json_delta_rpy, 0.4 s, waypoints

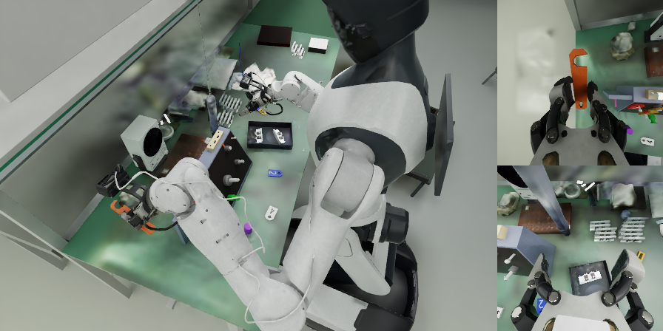R 463 -228 207, 81 16 -56, 17 -98 -3, 120. L 468 438 338, 66 20 -72, 10 -98 -18, 25. Camera 48 628 995, 26 -56 -79, -91 -41 0

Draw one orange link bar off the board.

{"left": {"position": {"x": -9.8, "y": 10.5, "z": -57.2}, "rotation": {"roll": 0.2, "pitch": 10.4, "yaw": -0.5}, "grip": 0.00}}
